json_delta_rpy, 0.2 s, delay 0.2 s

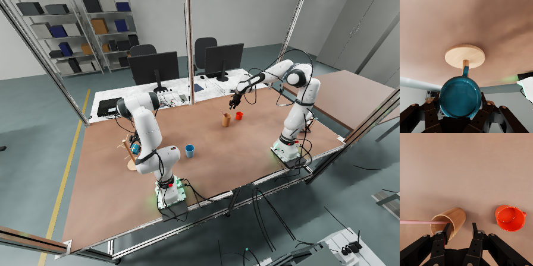R 516 -281 177, 4 25 -97, 15 -96 -24, 46. L 353 701 134, -67 47 -58, -57 -82 0, 72. Camera -558 478 1093, 66 -25 -71, -35 -94 0

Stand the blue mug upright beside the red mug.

{"right": {"position": {"x": -4.4, "y": 20.9, "z": 18.9}, "rotation": {"roll": 4.1, "pitch": 0.3, "yaw": -1.0}, "grip": 0.50}, "left": {"position": {"x": 9.9, "y": -7.0, "z": 10.0}, "rotation": {"roll": -0.2, "pitch": -0.2, "yaw": 0.0}, "grip": 0.36}}
